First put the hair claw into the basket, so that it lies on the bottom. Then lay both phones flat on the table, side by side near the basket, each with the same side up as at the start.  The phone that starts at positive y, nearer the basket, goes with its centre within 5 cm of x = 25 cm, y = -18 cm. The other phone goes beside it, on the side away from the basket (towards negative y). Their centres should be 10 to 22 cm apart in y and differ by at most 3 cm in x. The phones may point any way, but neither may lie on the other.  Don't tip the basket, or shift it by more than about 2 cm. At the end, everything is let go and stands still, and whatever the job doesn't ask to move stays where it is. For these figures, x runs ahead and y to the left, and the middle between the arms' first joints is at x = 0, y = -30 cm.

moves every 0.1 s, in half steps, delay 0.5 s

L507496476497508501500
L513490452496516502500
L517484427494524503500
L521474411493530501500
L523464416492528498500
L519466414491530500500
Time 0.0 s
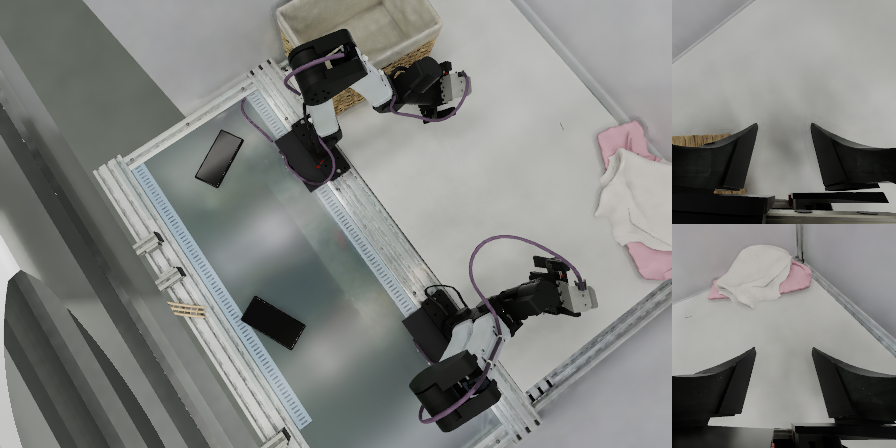C581 R643740260594521528525516404081 L577752383584550521511523403081

L515470409490530501500
L510474406489532503500
L505476402488532505500
L502476400487534506500
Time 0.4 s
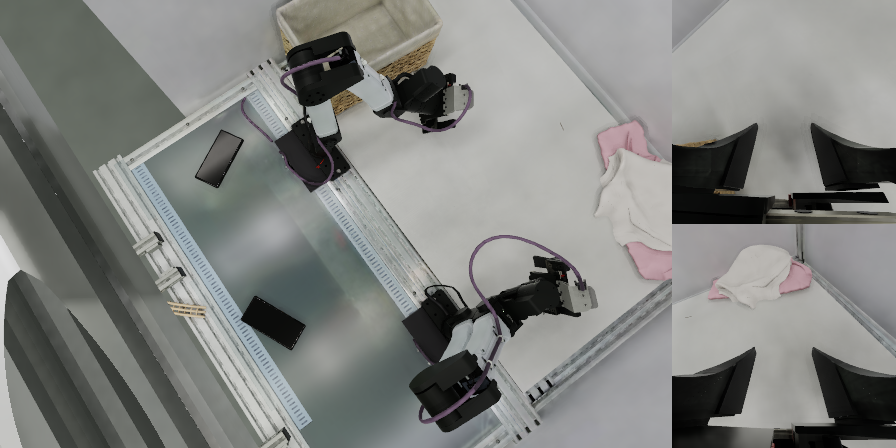C581 R643740260594521528525516404081 L579751371584553509497521402081

L500476403489532507500
L495478400489534507500
L490478400491534508500
L487480405491534508500
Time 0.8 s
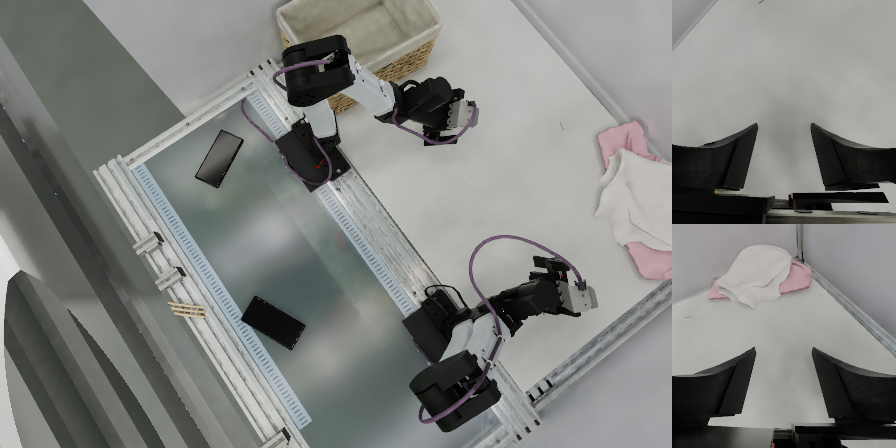C581 R643740260594521528525516404081 L580749359583556496482519403081

L483480405491534511500
L478480405491536511500
L477482411491534511500
L472484408493536512500
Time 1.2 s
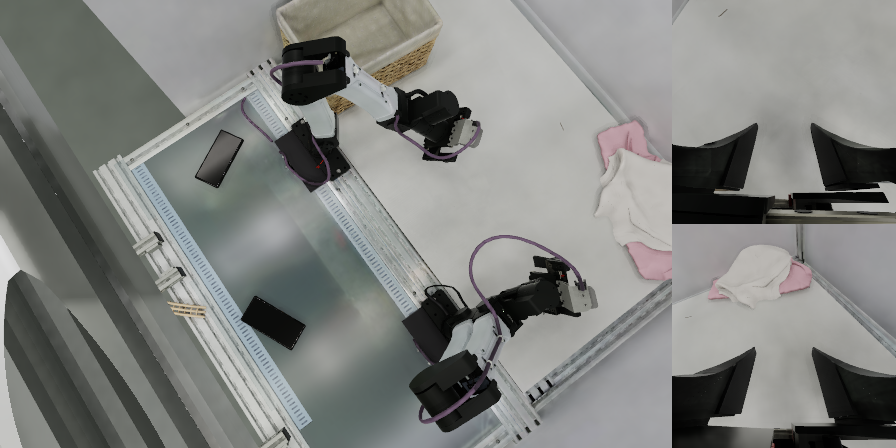C581 R643740260594521528525516404081 L579748344578560481466514407081

L469488409494538515500
L470490416495536513500
L466492414497538514500
L459500414497538517500
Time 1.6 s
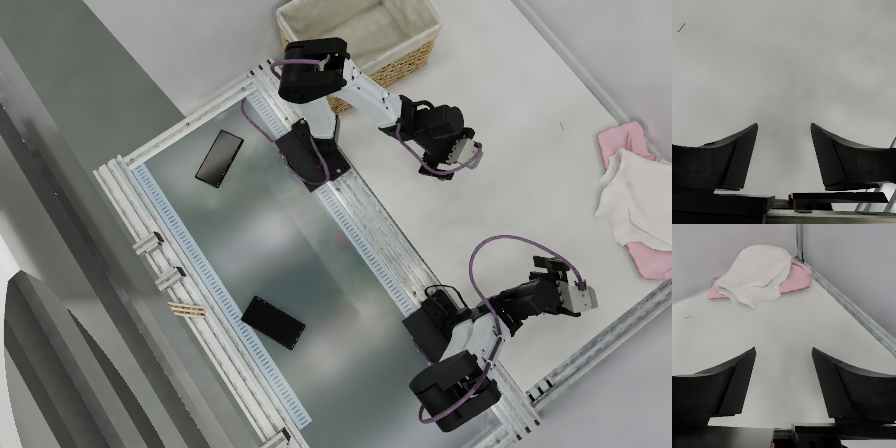C581 R643740260594521528525516404081 L576747331570564467450510414081

L459500422499536518500
L456498420499540518500
L452496419500540516500
L454498428498538515500
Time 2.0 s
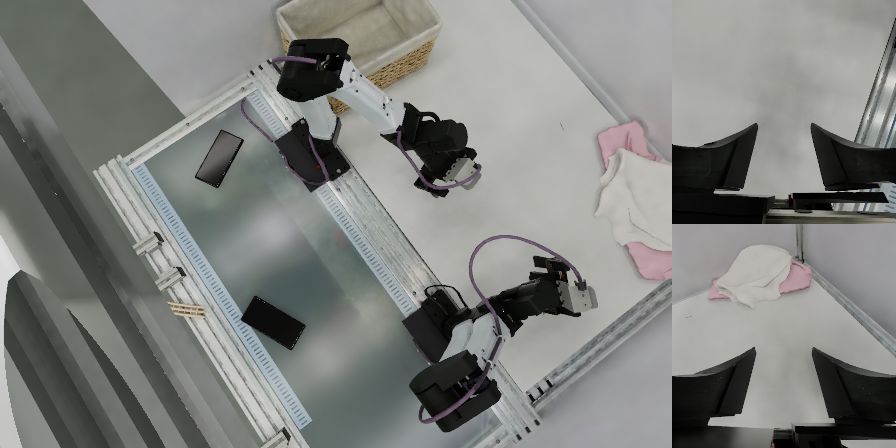C581 R643740260594521528525516404081 L572745318560566455436506423081

L449498425500540516500
L445498423500542516500
L450494430499538513500
L443494431498538515500
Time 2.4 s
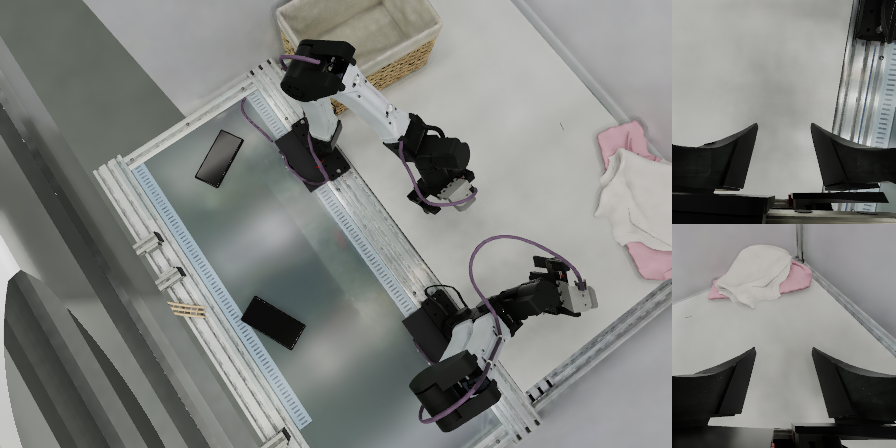C581 R643740260594521528525516404081 L567745306546571446424501436081

L437494429500540516500
L442494437500538516500
L438494435500540516500
L431494435500542516500
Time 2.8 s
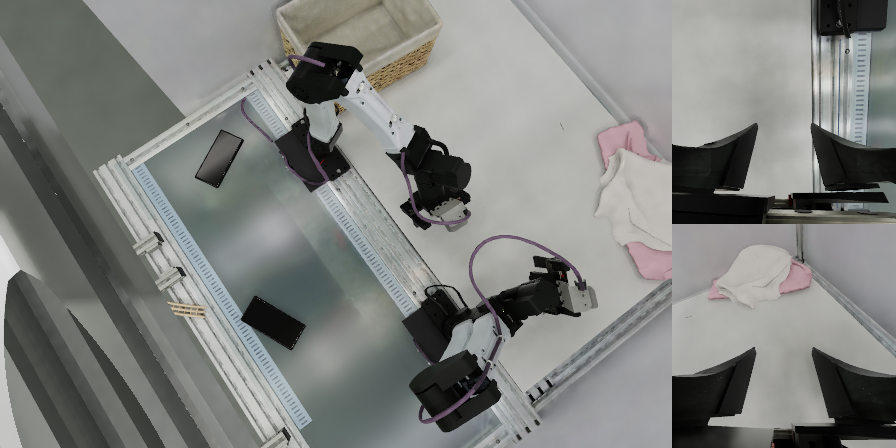C581 R643740260594521528525516404081 L560745295531574440413497451081

L436494443500538516500
L430494442500540516500
L425494441500542516500
L430494449500538516500
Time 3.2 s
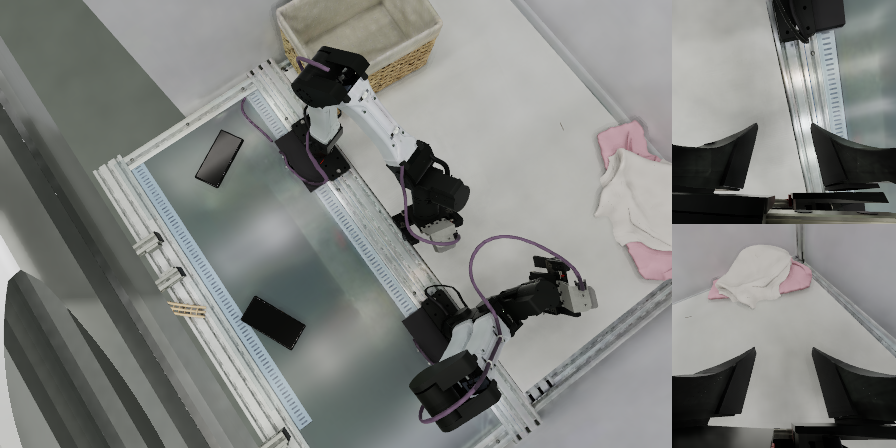C581 R643740260594521528525516404081 L552744285517576437406493466081

L424494447500540516500
L420494447500542516500
L424492452500540516500
L418492451500542516500
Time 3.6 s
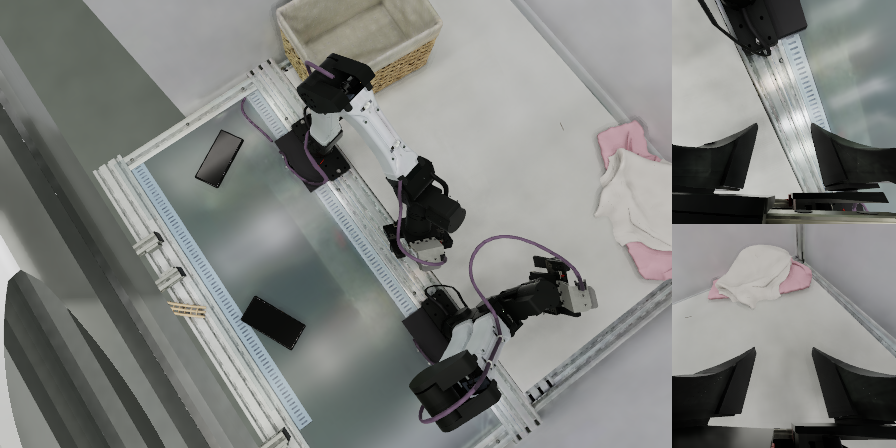C581 R643740260594521528525516404081 L544743277502577437402488483081

L414492453500542516500
L419494461500538516500
L414494460500540516500
L409494462499542518500
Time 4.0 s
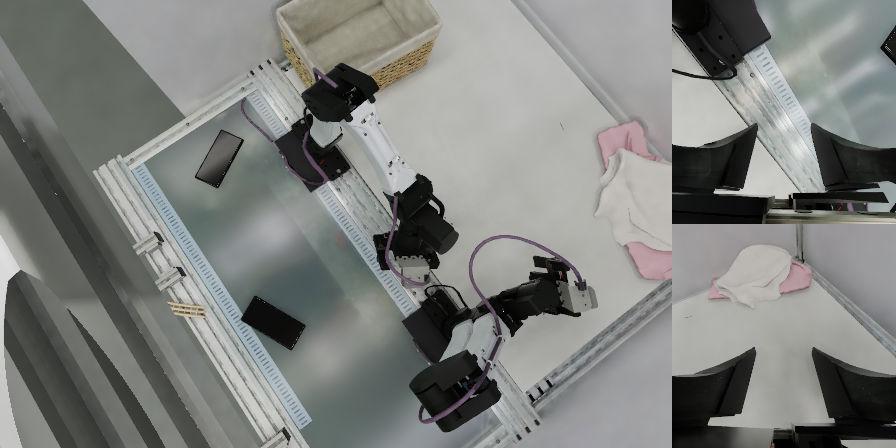C581 R643740260594521528525516404081 L535743268487578439401484501081

L414492465499540518500
L410492465499540518500
L404492466499542518500
L409490469499540518500
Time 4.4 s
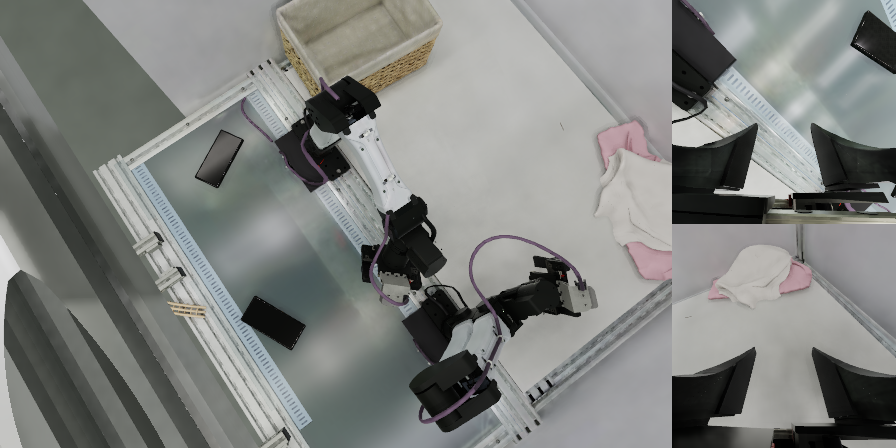C581 R643740260594521528525516404081 L524743261474578443404481518081

L404490471499540518500
L402492474501540519500
L404492478499538518500
L402492479499540518500
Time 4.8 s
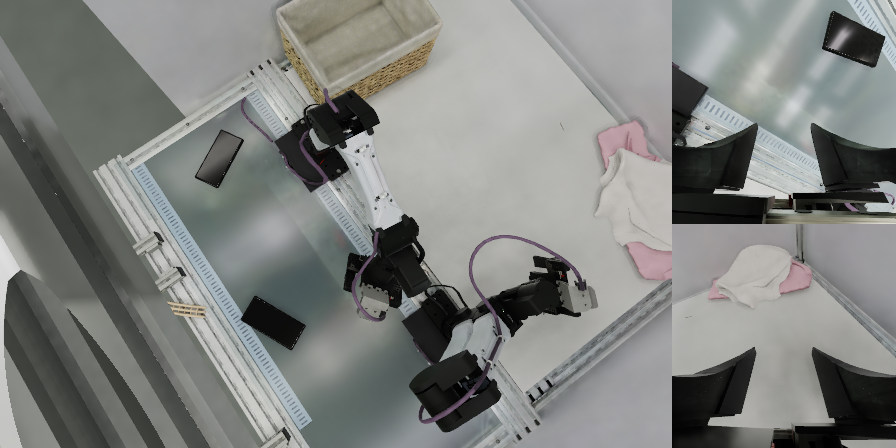C581 R643740260594521528525516404081 L512742254459577450410477537081

L398492481499540518500
L400490482498540520500
L397492483498538520500
L397492487498538520500
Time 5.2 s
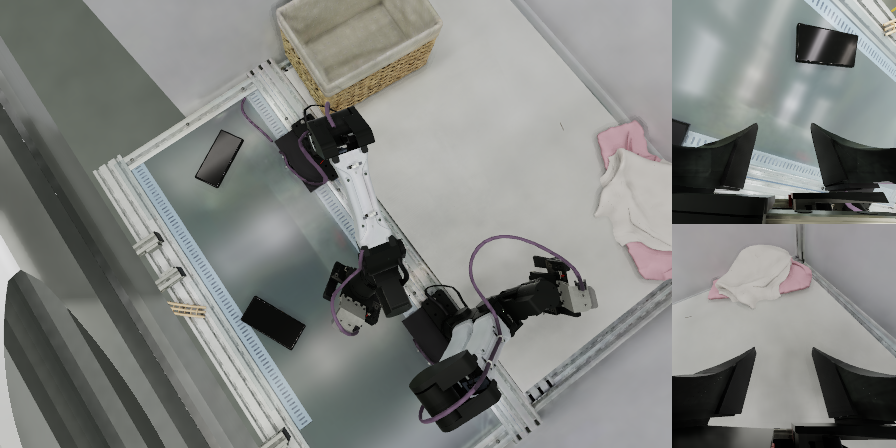C581 R643740260594521528525516404081 L501742249450575457418475551081

L396492489498538520500
L393492490498538520500
L392492491498538520500
L393494494498538520500
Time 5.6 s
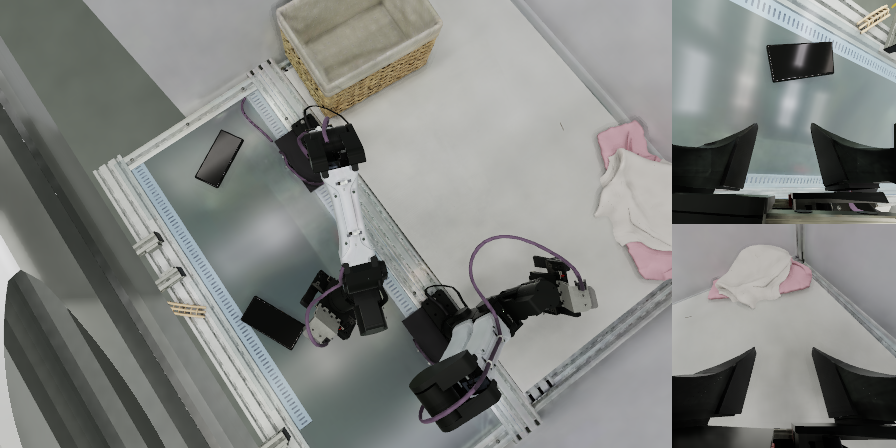C581 R643740260594521528525516404081 L488742244440573466430473566081

L419494500499528518500
L420494503499528518500
L417494504498528520500
L405494497496532519500
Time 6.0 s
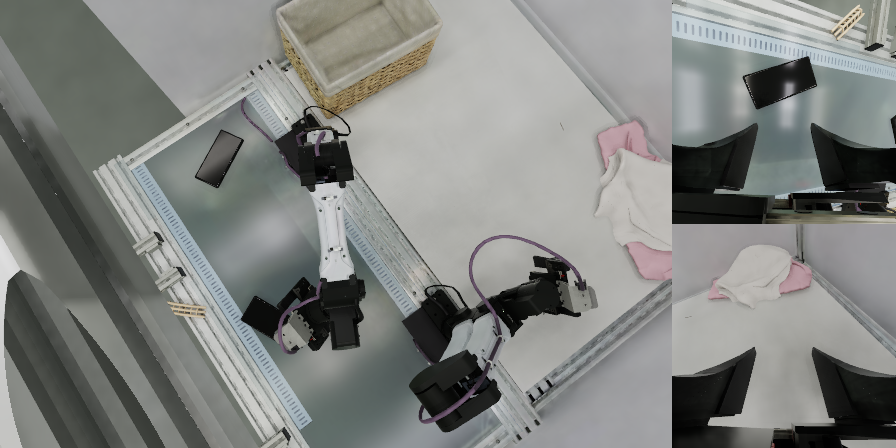C581 R643740260594521528525516404081 L474742240433570476444473578081

L421494501499526518500
L413496508499528518500
L413496510499528518500
L405496506496530519500
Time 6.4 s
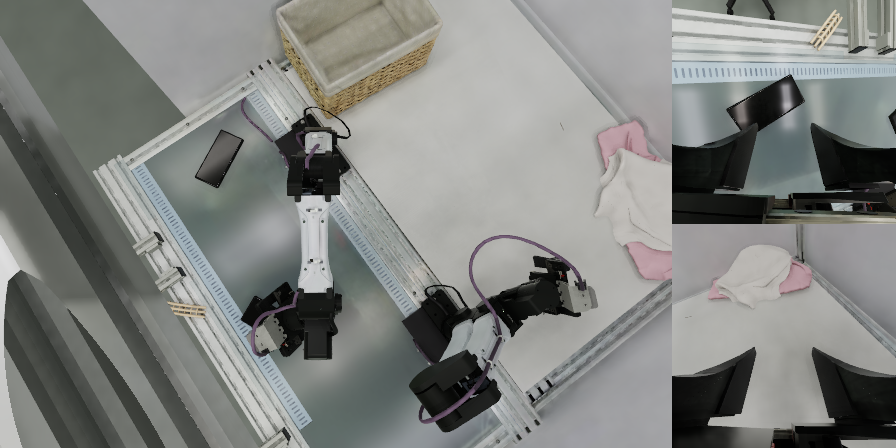C581 R643740260594521528525516404081 L462743238428567483456474586081

L425496506499524518500
L420498512499524518500
L416498514499526518500
L405498510496528519500
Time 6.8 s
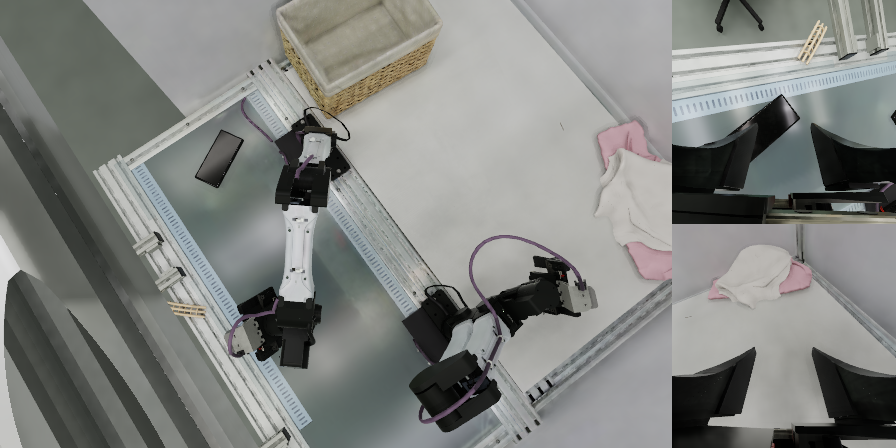C581 R643740260594521528525516404081 L449744236424564491470476592081

L426498508497522517500
L419502516497524517500
L418502518497524517500
L406502511494526519500
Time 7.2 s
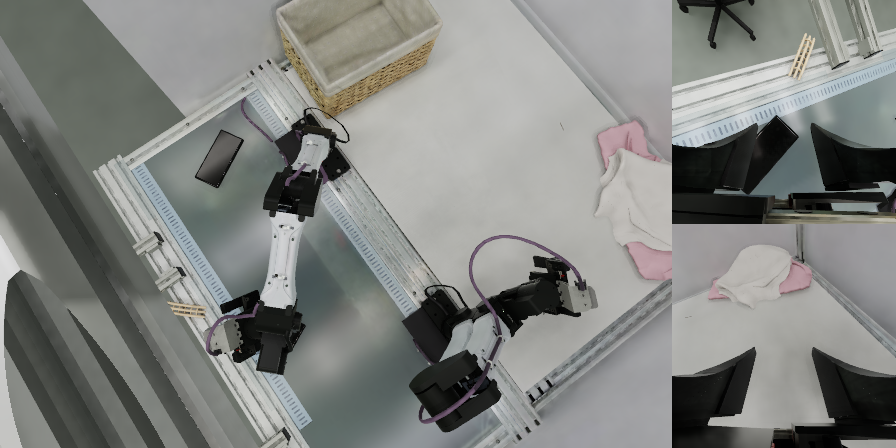C581 R643740260594521528525516404081 L437745235421561497481479596081

L429500508495520518500
L430504513496520516500
L437502513496518516500
L439500507495518518500
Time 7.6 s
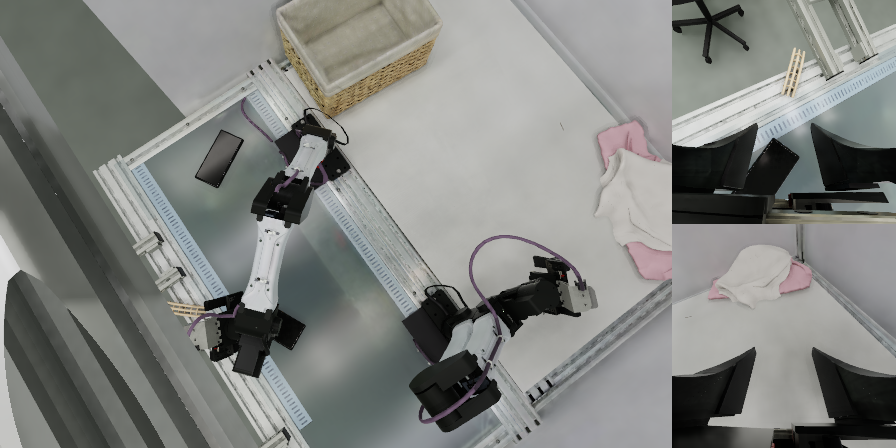C581 R643740260594521528525516404081 L427746236420560503491482598081

L445502508496516516500
L457500507498514515500
L466502508499512513500
L468500507499512513500
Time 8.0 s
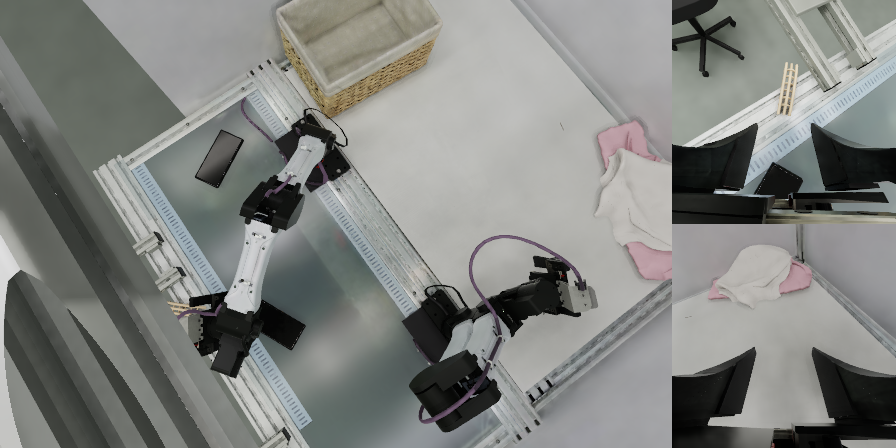C581 R643740260594521528525516404081 L417749237419558509500485599081

L472502509499510513500
L473504510502510513500
L472504512502510513500
L474508513503510511500
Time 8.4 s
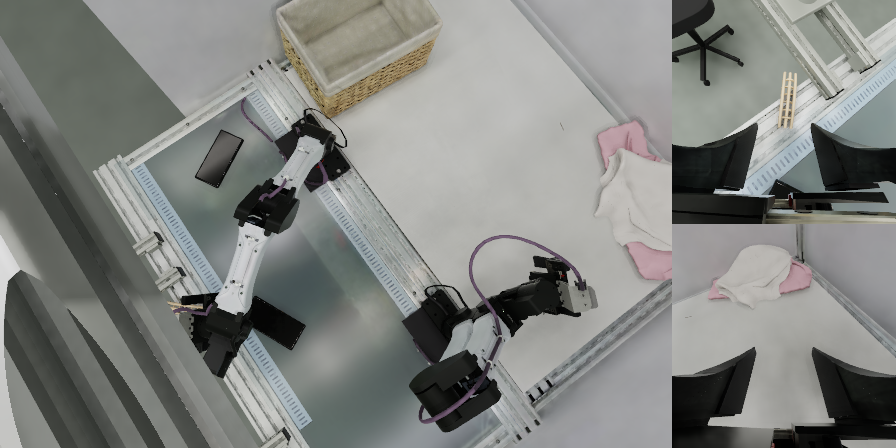C581 R643740260594521528525516404081 L412751237418557511505488599081

L477508512503510511500
L479500509503508511500
L483494506502508513500
L486490508502506513500
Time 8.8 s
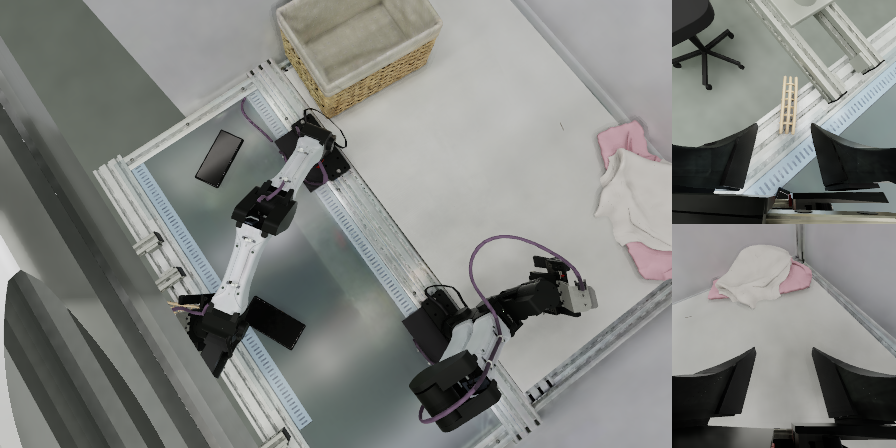C581 R643740260594521528525516404081 L409752237418556512507489599081

L488490509503506511500
L490490510503506511500
L489492512506506510500
L489492512506506510500
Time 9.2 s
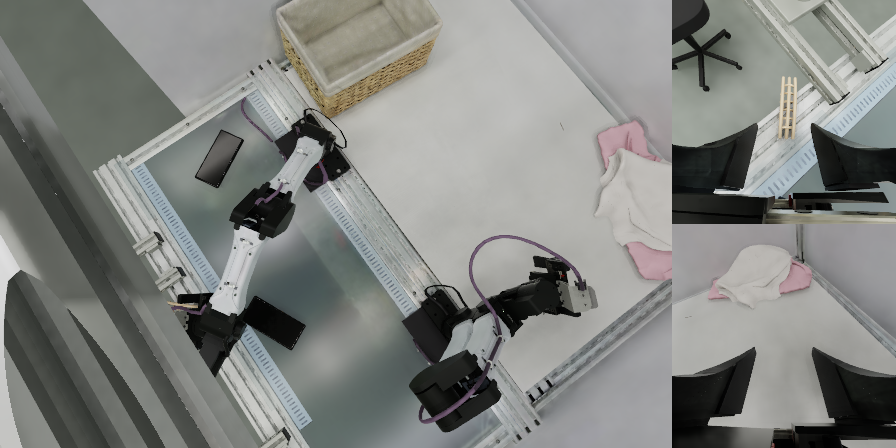C581 R643740260594521528525516404081 L408754237418556513508489599081

L489492512506506510500
L490492513506506510500
L490492513506506510500
L491494511504506509500
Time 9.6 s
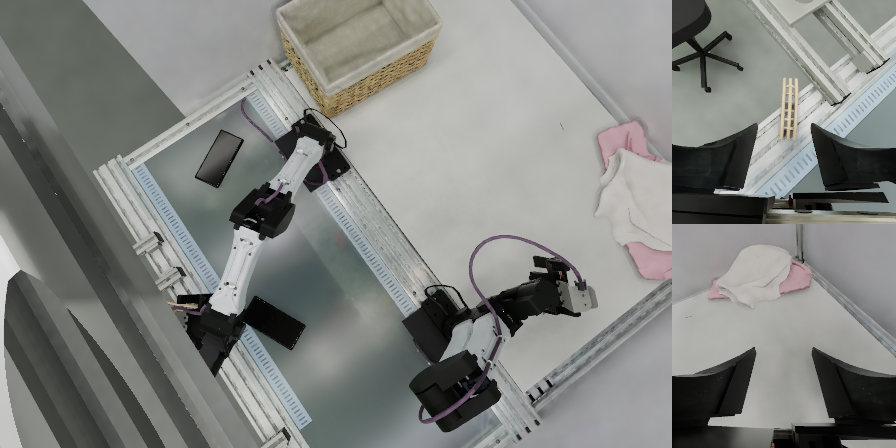C581 R643740260594521528525516404081 L407754237418556513509490599081

L493496512505504507500
L494496510505504507500
L494496510505504507500
L494496510505504507500
L494496510505504507500
L494496510505504507500
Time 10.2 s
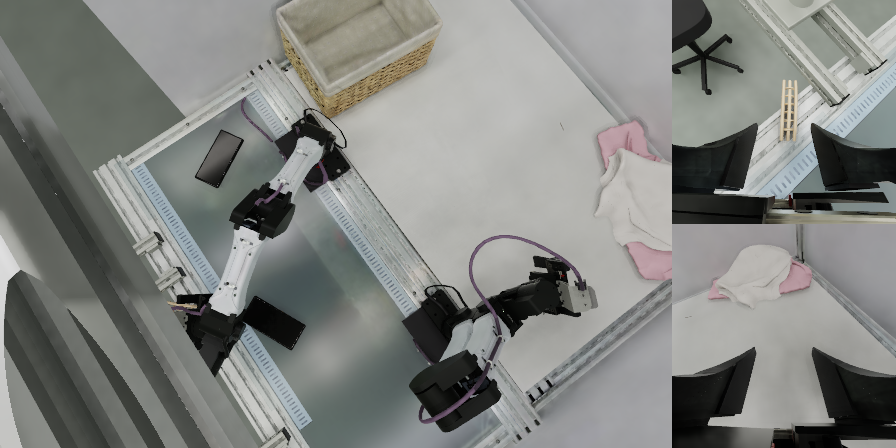C581 R643740260594521528525516404081 L407753237417555513510491599081

L494498510506504506500
L494498510504504505500
L495498509504504505500
L496498511506504506500
L496498511506504506500
L496498511506502506500
L496498511506502506500
L496502516506504506478
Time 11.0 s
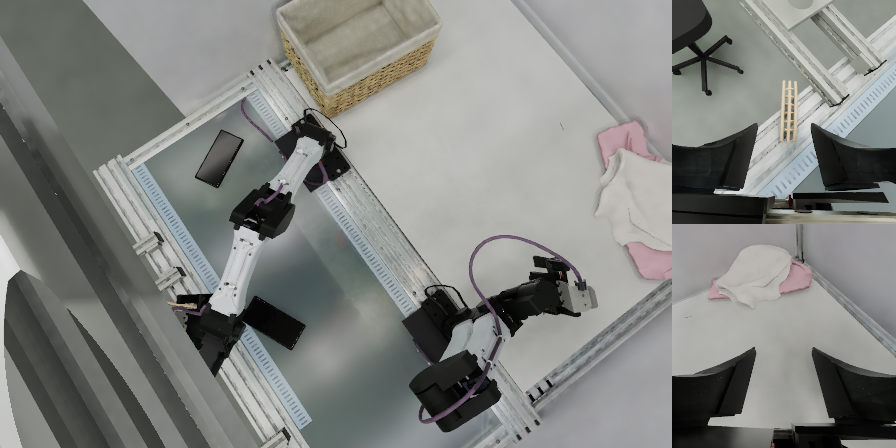C581 R643740260594521528525516404081 L407753237417554514510491599081

L496508519505504507478
L496516523504504509483
L497518526501506510500
L494500519498506512500
L490478513492506514500
L493486512497504510500
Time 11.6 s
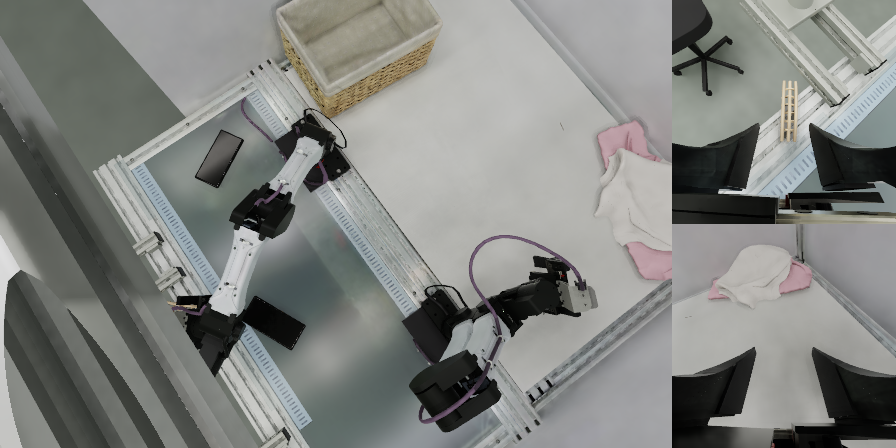C581 R643740260594521528525516404081 L407754237417554514510490599060

L496494511499504506500
L497496510
L499500511503502502500
L498506512
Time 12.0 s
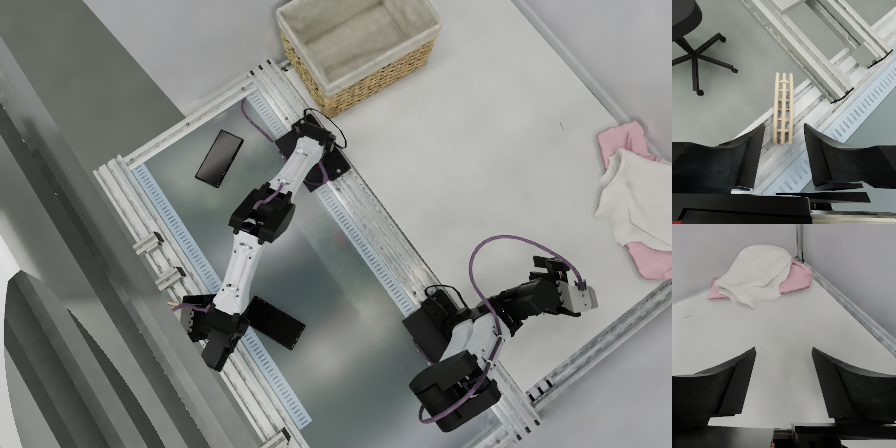C581 R643740260594521528525516404081 L407760240416552516512489599059

L498510512505502503500
L498514512506502501500
L499518511506502501500
L498518512506502501500
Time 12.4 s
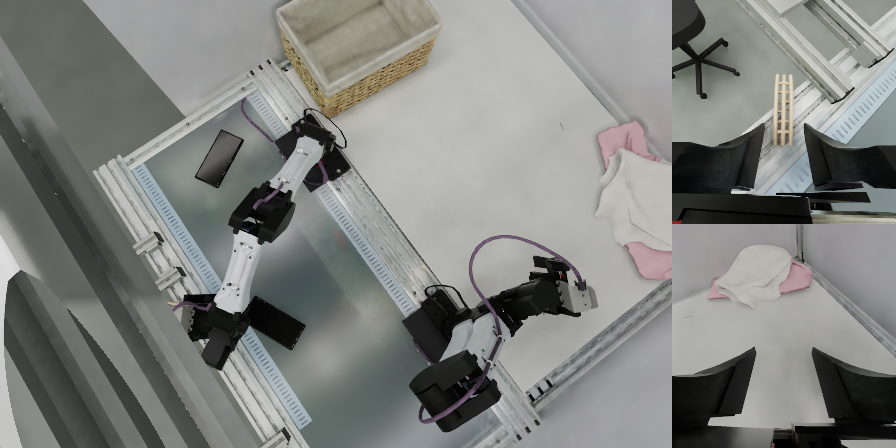C581 R643740260594521528525516404081 L407760240416551516513490599059

L498520512506502501500
L499518511506502501500
L498518512509502500500
L499520513509502500500
L499518513509502500500
L501518514509502500500
L499518513509502500500
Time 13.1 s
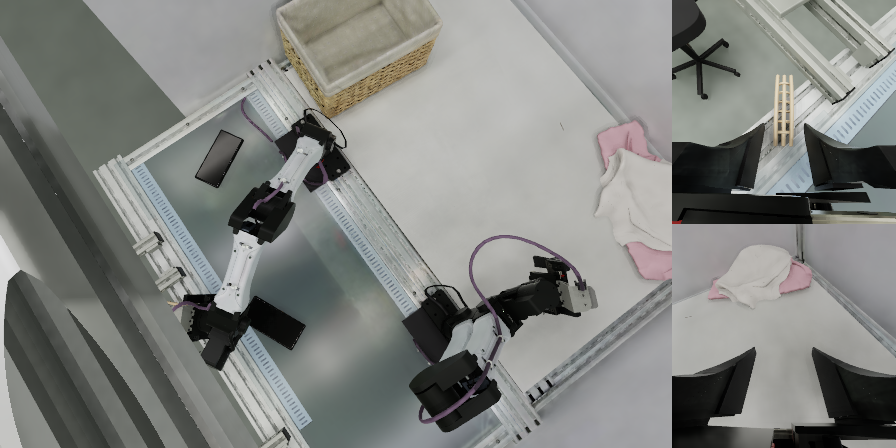C581 R643740260594521528525516404081 L407760240416551516513491599059

L499518513509502500500
L501518514509502500500
L501518514507502499500
L501518514507502499500
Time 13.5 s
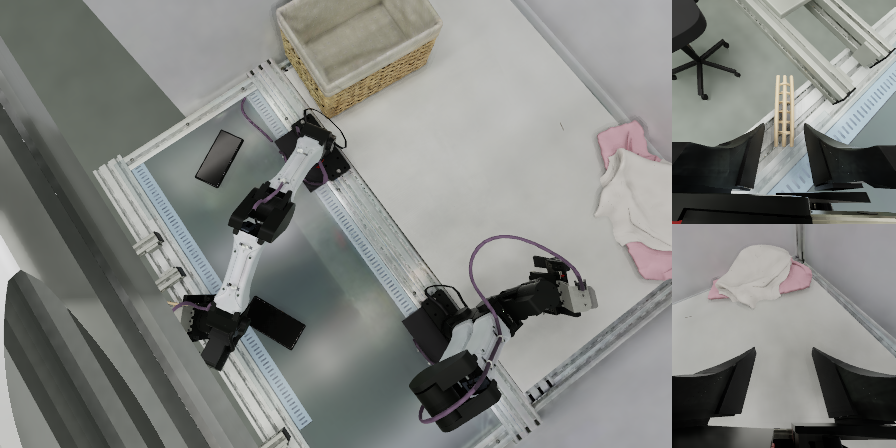C581 R643740260594521528525516404081 L406760240415551516513491599059

L501520514507502499500
L501520514509502500500
L501518514507502499500
L501526514509502500500
L501532514509502500500
L500536516509502500494
L500542516509502500494
L502542517510500499491
L504544521512500500495
L505544524513500498489
L507544525514500496492
L510544527516500493479
L512544528518500492484
L511542529518500492488
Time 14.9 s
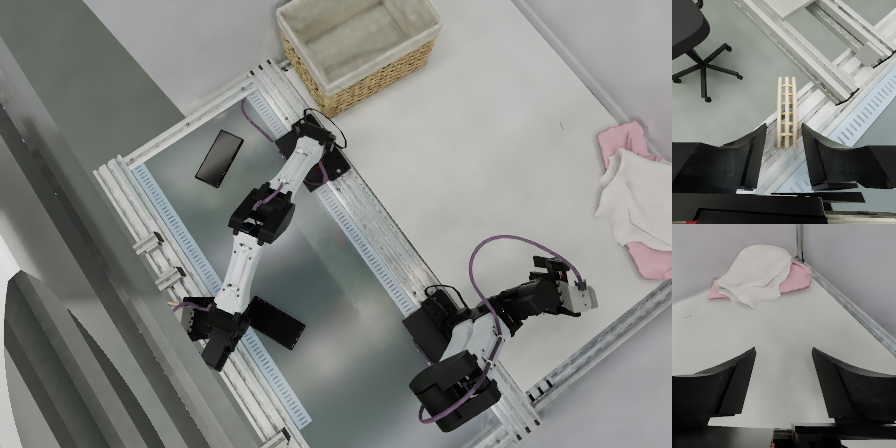C581 R643740260594521528525516404081 L405761238414549515514495599048

L512542528518500492495
L512542528518498492495
L512542528519498490495
L512542528519498490470
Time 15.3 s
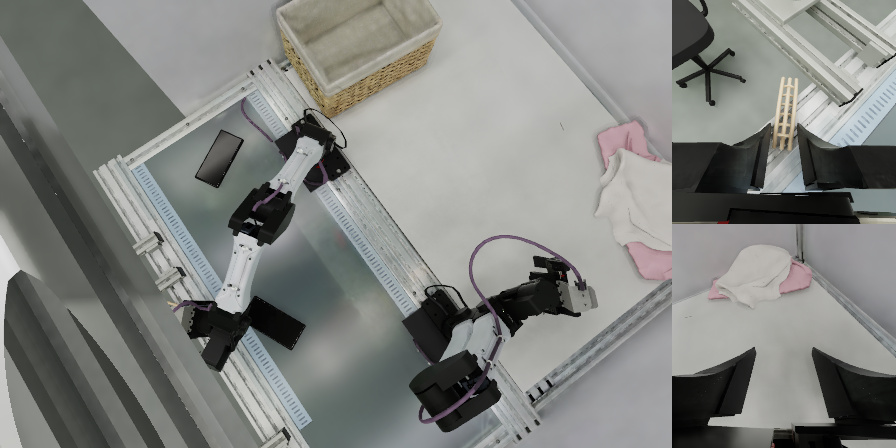C581 R643740260594521528525516404081 L405761238413548514514496599031

L512542528518500492490
L512540528518500492490
L512540528518500492490
L512530528517498491490
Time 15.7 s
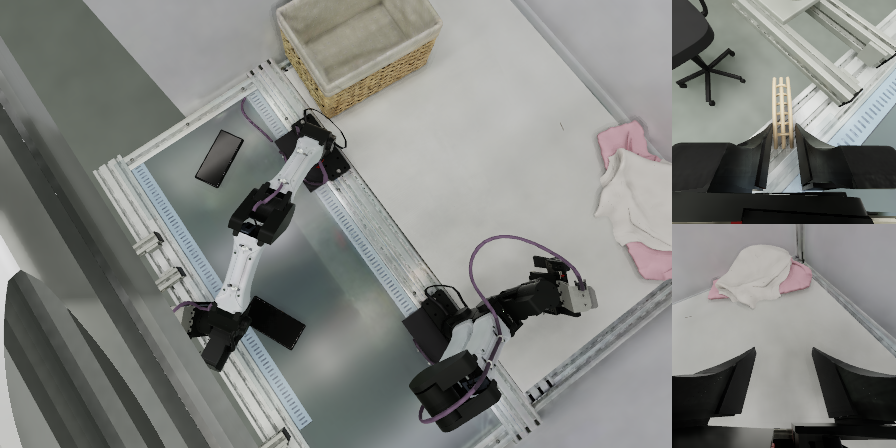C581 R643740260594521528525516404081 L405761238413548514514496599031

L512520528516498493490
L515502530513498494490
L517486530510498494490
L530462533510496494490
L541436533507494495490
L567412540507488495490
L590392540506484497490
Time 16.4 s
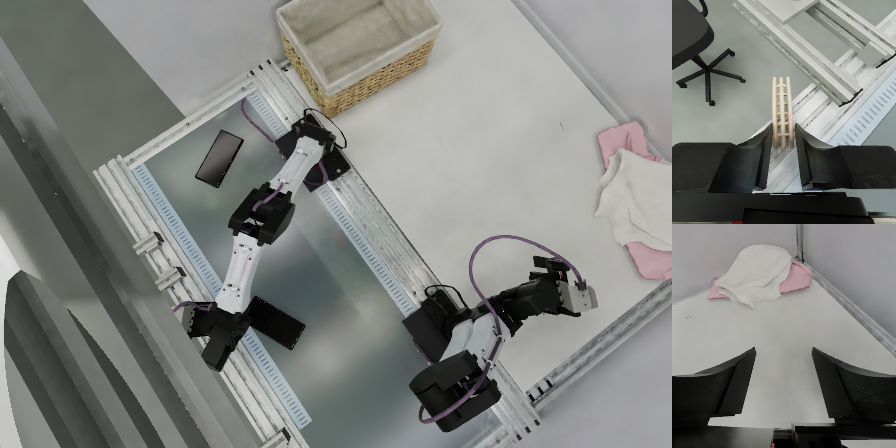C581 R643740260594521528525516404081 L405761238413547514514496599031

L578400521501484498490
L553420500497488501490
L526456499497494501490
L510486510
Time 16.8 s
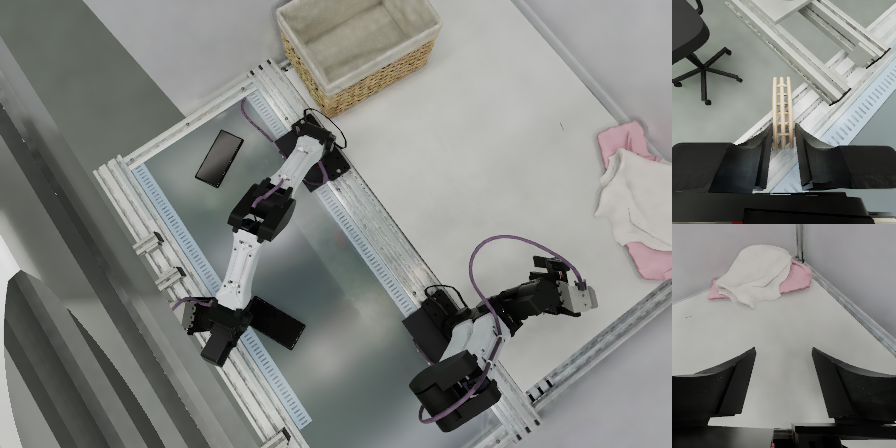C581 R643740260594521528525516404081 L407759244414549517514492599031

L509490512
L509490512
L509490512
L509490512
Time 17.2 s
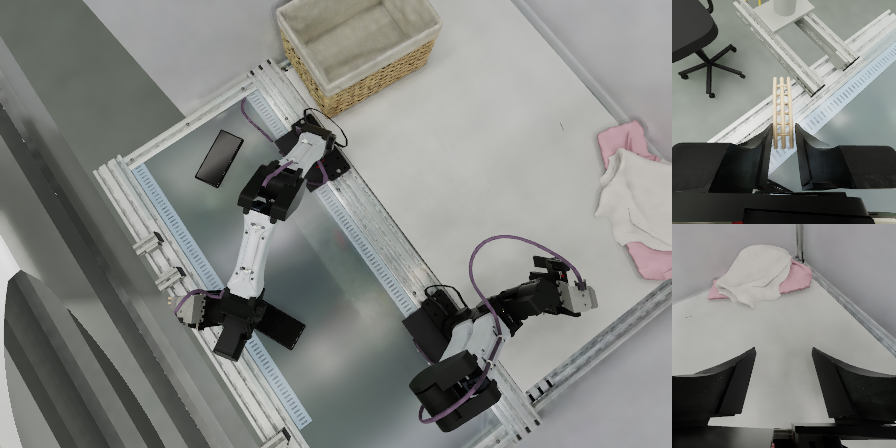C581 R643740260594521528525516404081 L416748245413549510508494599031

L509490512
L507488511
L506484506
L503480499
L502478497
L502478497
L502478497
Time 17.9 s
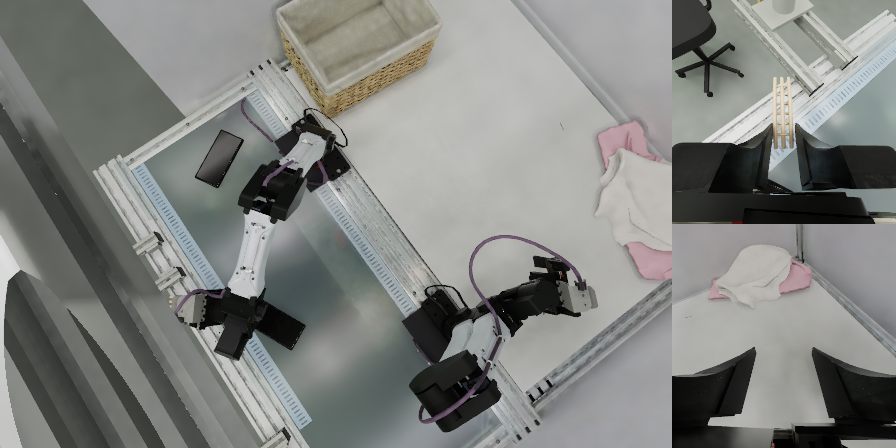C581 R643740260594521528525516404081 L417749246414549512508491599031

L523474499501492498490
L544470500507486495490
L571470504517476491490
L590474503523470488490
L582486505523472488490
L581488512526472487490
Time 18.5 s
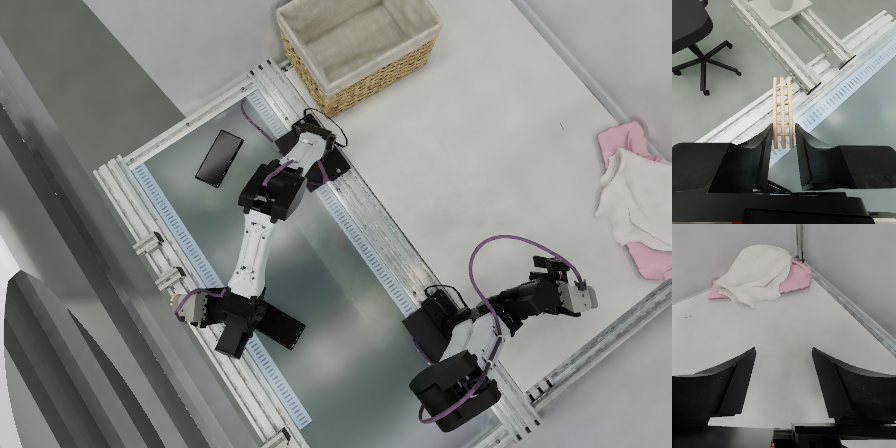C581 R643740260594521528525516404081 L417748247414549512508490599031

L580490518529472486490
L577492523529474486490
L584488523528470488490
L588486523528468488490
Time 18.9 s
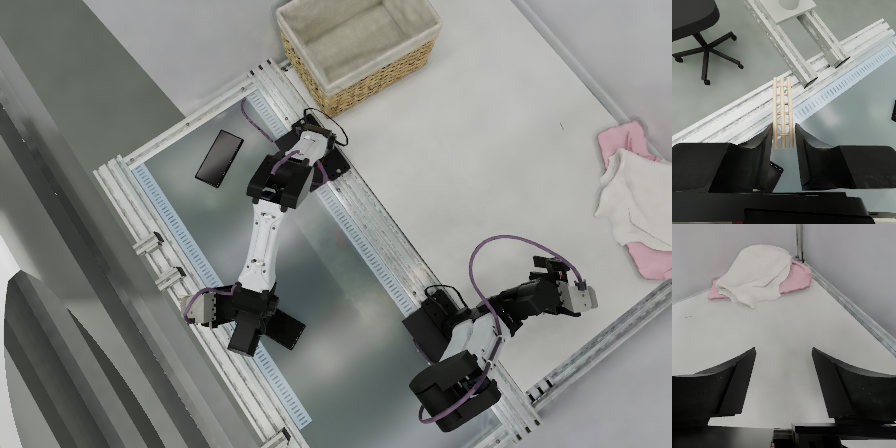C581 R643740260594521528525516404081 L428742247415552505495484599031

L582488526527470490490
L584488527528468488490
L584490530528468488490
L576494532527470490490
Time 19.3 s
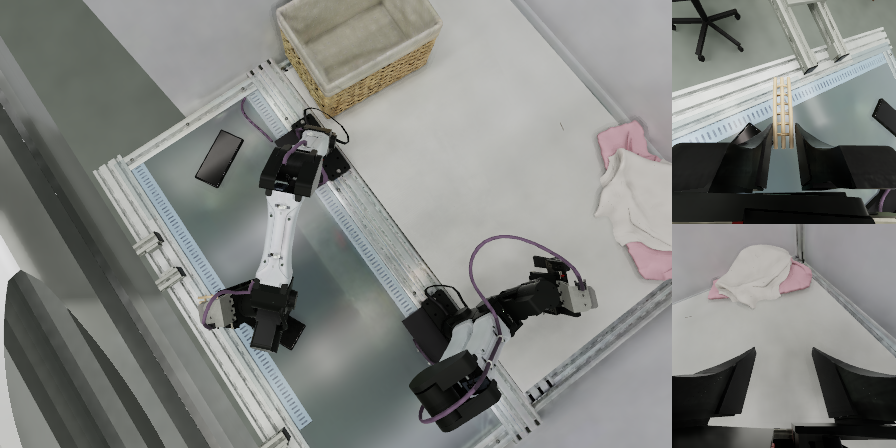C581 R643740260594521528525516404081 L439740249418557500482474595031

L580494534528468491490
L583494536528466491490
L576496536528468491490
L578496540528468491490
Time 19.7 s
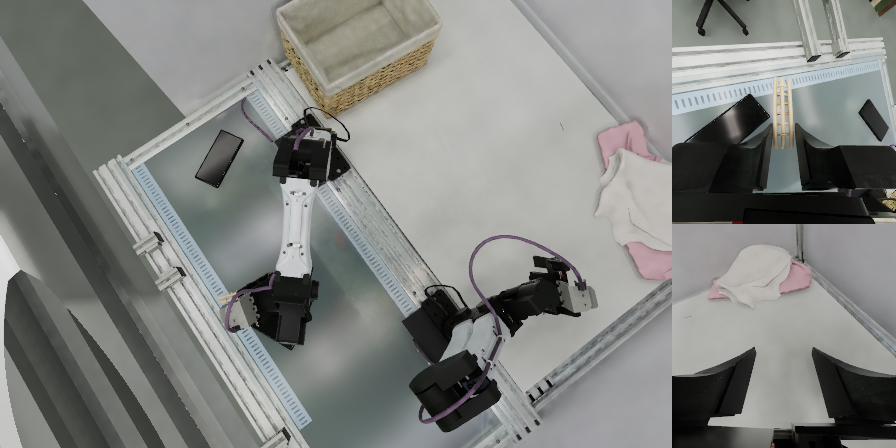C581 R643740260594521528525516404081 L452736253421561494466466588031

L579496543527466493490
L570498542526470492490
L574498544527466493490
L575496545527466493490
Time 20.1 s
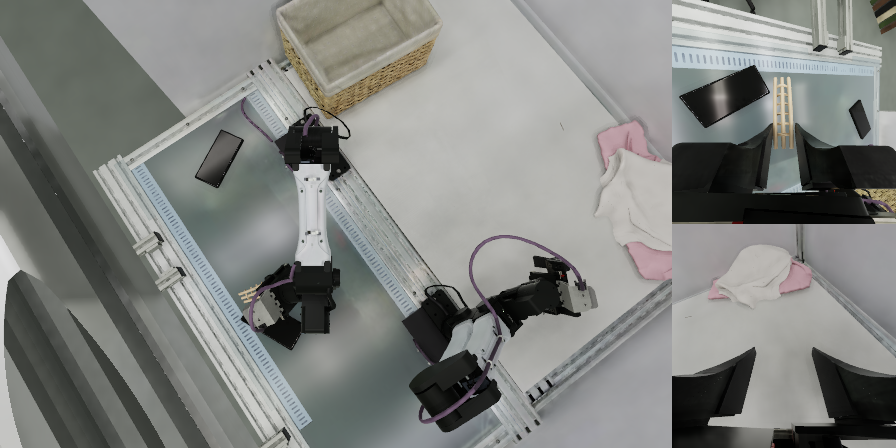C581 R643740260594521528525516404081 L464734257426566488451459577031

L567500545526468494490
L571500550526466494490
L570498554526464494490
L563500552524468495490
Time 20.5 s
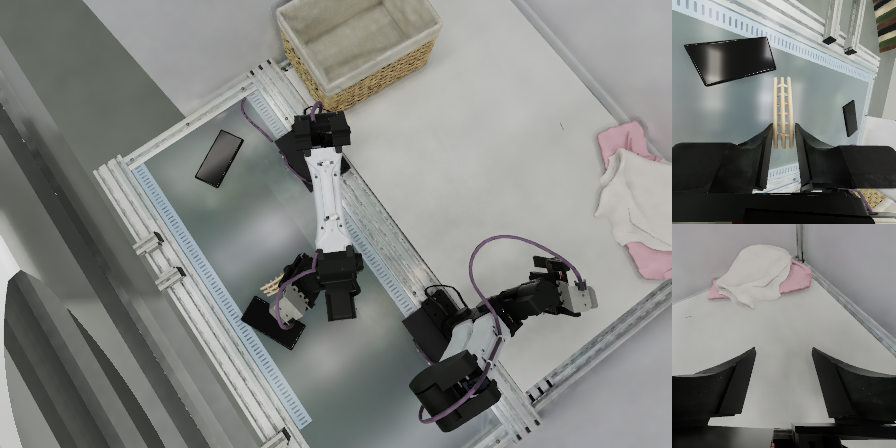C581 R643740260594521528525516404081 L476731263431570482437454562031

L565498556525466493490
L566500558526466494490
L559502554525468496490
L563502559525466496490
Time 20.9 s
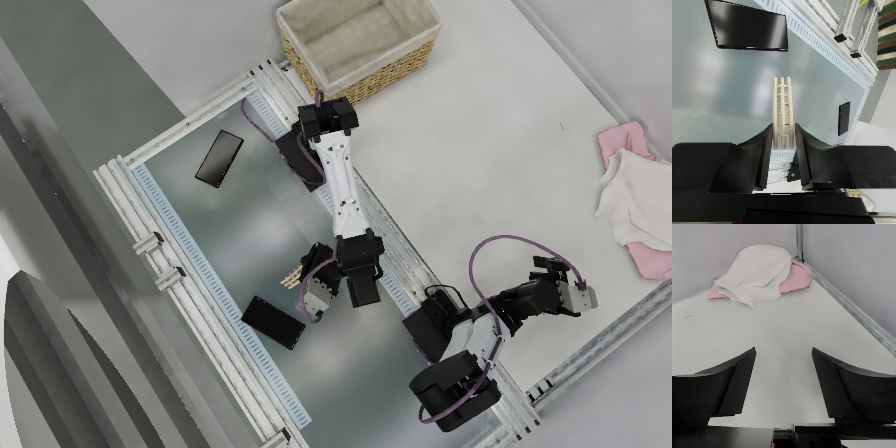C581 R643740260594521528525516404081 L486730269436574479427451548031

L563502563525464496490
L553502560523468497490
L556498564522466494490
L555498568522464494490
